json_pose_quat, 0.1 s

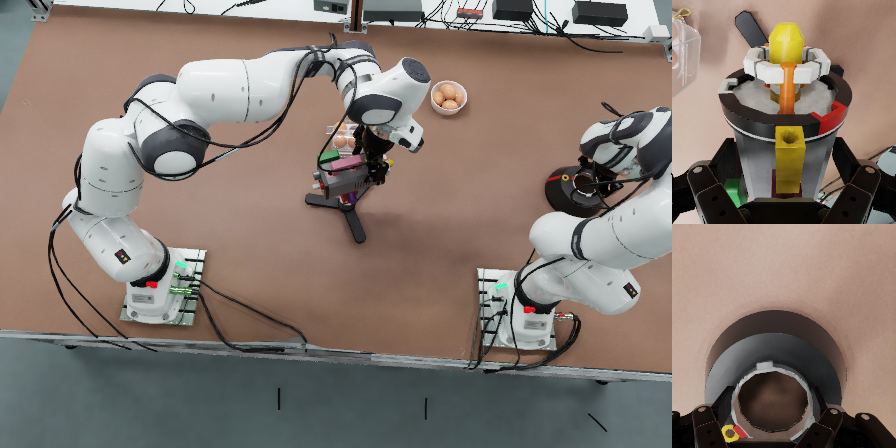R 348 -739 67, 0 0 -100, -89 -45 0, 78. L 264 -34 234, -13 25 -96, -92 -39 3, 88. Camera -302 10 1276, 36 1 -93, 6 -100 1
{"right": {"position": [0.348, -0.739, 0.067], "rotation": [0.000, 0.851, -0.525, 0.000], "gripper": 0.078}, "left": {"position": [0.264, -0.034, 0.234], "rotation": [0.066, -0.823, 0.550, 0.126], "gripper": 0.088}}

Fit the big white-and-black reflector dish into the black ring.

{"right": {"position": [0.349, -0.739, 0.091], "rotation": [-0.003, 0.850, -0.527, -0.003], "gripper": 0.038}, "left": {"position": [0.267, -0.040, 0.252], "rotation": [0.067, -0.822, 0.551, 0.123]}}
